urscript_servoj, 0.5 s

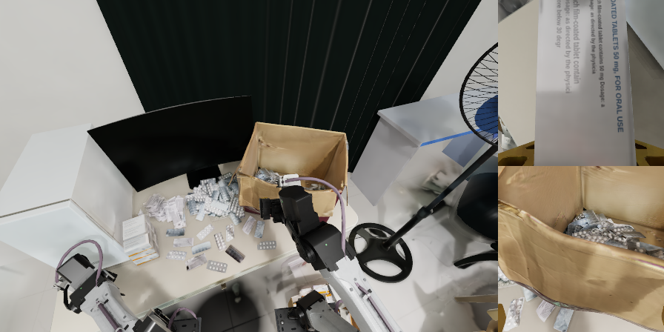R joints 23 51 66 -47 18 13, 270 -168 324, 85 4 -52, 3 -100 -3, 94. L joints 52 54 35 -38 -11 -16, 124 446 118, 17 55 -82, 95 -31 -1, 38. Camera -94 -46 875, 68 -4 -73, -9 -100 -2
servoj([0.4079, 0.8957, 1.1446, -0.8276, 0.3118, 0.2192]) # right
rq_move(0) # right
servoj([0.9151, 0.9358, 0.6085, -0.6579, -0.1869, -0.2729]) # left
rq_move(151) # left

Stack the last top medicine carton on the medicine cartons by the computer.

servoj([0.9139, 0.9478, 0.5905, -0.6526, -0.1722, -0.2729]) # left
rq_move(155) # left
